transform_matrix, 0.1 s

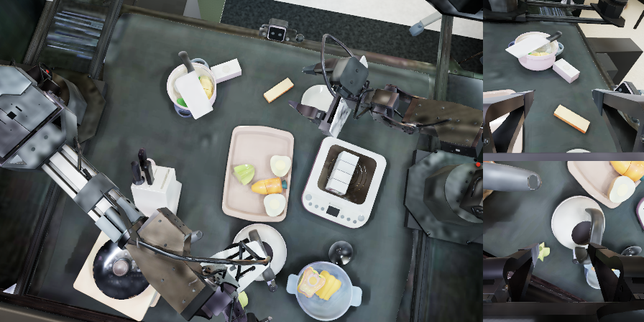R 240 10 161, -4 15 -99, -66 73 14, 60. L -123 71 153, -26 -86 -45, -97 21 15, 61. Camera 160 13 759, -18 -4 -98, -22 98 0
right matrix: -0.747 -0.664 -0.040 0.240 -0.661 0.734 0.155 0.010 -0.074 0.142 -0.987 0.161; gripper: 0.060
left matrix: 0.031 -0.966 -0.258 -0.123 -0.473 0.213 -0.855 0.071 0.881 0.149 -0.450 0.153; gripper: 0.061

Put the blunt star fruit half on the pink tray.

right matrix: -0.759 -0.650 -0.030 0.270 -0.642 0.741 0.197 0.010 -0.106 0.168 -0.980 0.149; gripper: 0.061
left matrix: 0.031 -0.966 -0.258 -0.123 -0.472 0.213 -0.856 0.071 0.881 0.148 -0.449 0.153
